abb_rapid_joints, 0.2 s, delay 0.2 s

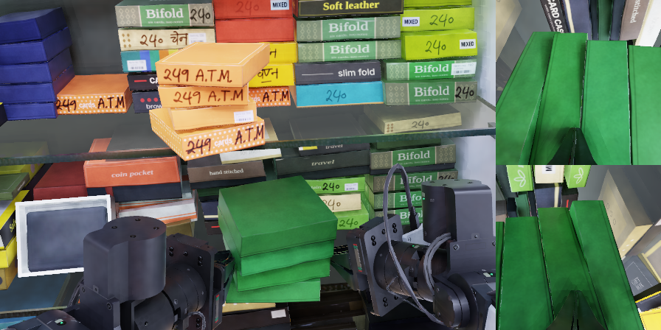R joints 5 50 45 -14 -31 79, 297 -116 51, 76 59 -28, -20 -19 -96, 0. L joints -42 54 41 4 -10 -90, 282 18 60, 84 -52 -15, 12 -9 99, 0. Camera -273 -2 422, 92 -2 -39, -3 -100 -3
T_ROB_R: MoveAbsJ [5.3,49.9,45.1,-13.8,-30.8,78.7], vmax, fine, tool0;
T_ROB_R: g_MoveTo 0.0;
T_ROB_L: MoveAbsJ [-41.8,53.5,40.8,3.8,-10.1,-90.4], vmax, fine, tool0;
T_ROB_L: g_MoveTo 0.0;

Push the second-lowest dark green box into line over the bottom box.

T_ROB_R: MoveAbsJ [5.1,42.6,36.9,-7.8,-28.7,88.1], vmax, fine, tool0;
T_ROB_R: g_MoveTo 22.0;
T_ROB_L: MoveAbsJ [-29.0,50.6,33.5,9.9,13.0,-89.6], vmax, fine, tool0;
T_ROB_L: g_MoveTo 22.0;
